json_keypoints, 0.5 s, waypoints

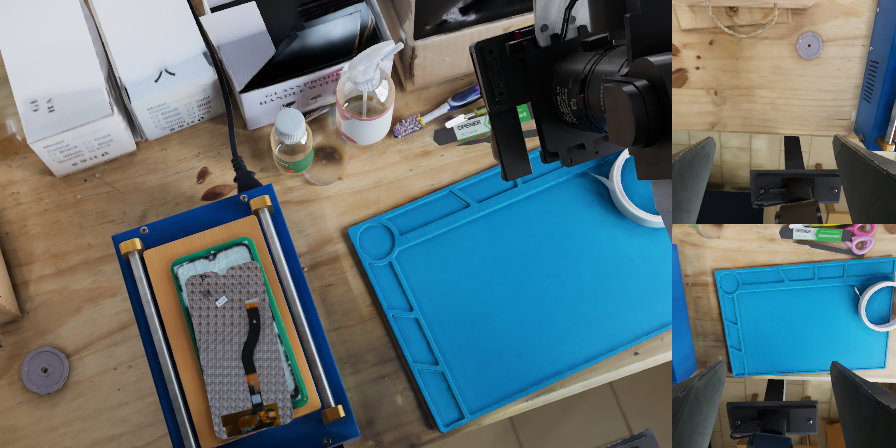R 293 -272 296, 49 0 -87, -5 -100 -3, 78. L 279 274 294, 46 0 -89, 2 -100 0, 87. Camera 94 -15 952, 27 -11 -96, -38 -93 0
{"right": {"points": [233.6, -272.1, 400.7, 295.2, -223.6, 297.6, 290.0, -321.3, 295.0]}, "left": {"points": [223.6, 273.3, 400.4, 280.2, 220.4, 294.3, 278.6, 327.4, 294.0]}}

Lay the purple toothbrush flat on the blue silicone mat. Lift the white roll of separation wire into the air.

{"right": {"points": [270.8, -262.6, 335.6, 347.1, -238.7, 238.8, 315.5, -303.9, 225.8]}, "left": {"points": [220.6, 252.1, 348.1, 287.7, 205.9, 247.0, 282.6, 304.7, 246.9]}}
